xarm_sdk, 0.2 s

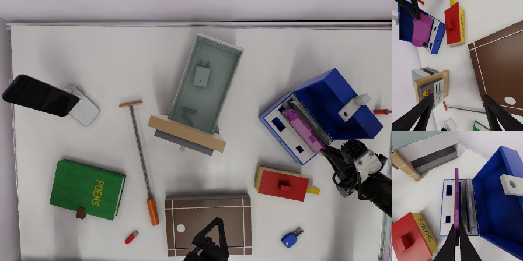R 448 -291 114, 52 46 -72, 65 -76 -2, 8. L 278 -19 177, 44 -36 -82, -82 22 -54, 84. Camera 537 8 599, -8 2 -100, 0 -100 -2
right.set_servo_cartesian([448.2, -290.6, 113.9, -178.7, -43.8, 39.8])
right.set_gripper_position(70)
left.set_servo_cartesian([278.3, -18.5, 176.6, -146.9, -11.4, -112.5])
left.set_gripper_position(755)

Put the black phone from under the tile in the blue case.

right.set_servo_cartesian([452.0, -290.0, 111.4, -179.5, -45.2, 40.5])
right.set_gripper_position(0)
left.set_gripper_position(760)
